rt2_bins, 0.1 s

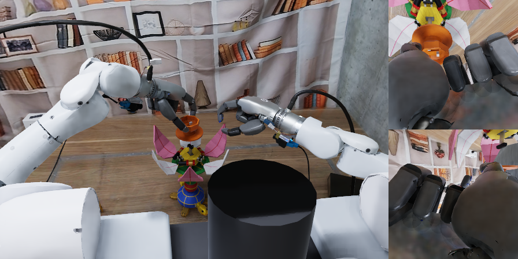R 510 -79 294, 20 71 -68, -90 -14 -41, 23, tips -31 -155 226, -28 -184 226, -7 -148 128, 12 -151 122, 32 -151 116. L 508 21 312, -8 -27 -96, 95 -30 0, 51, tips -47 139 233, -48 202 233, -12 147 136, 10 150 133, 29 151 125. Camera -204 71 813, 80 -8 -59, -10 -99 0

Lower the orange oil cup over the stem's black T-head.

0 128 128 128 128 128 128 191 128 128 128 128 128 128 128 128 128 128 128 128 128 128 128 127 128 125 128 128 127 241 128 128 128 128 128 128 128 128 128 128 128 128 128 128 128
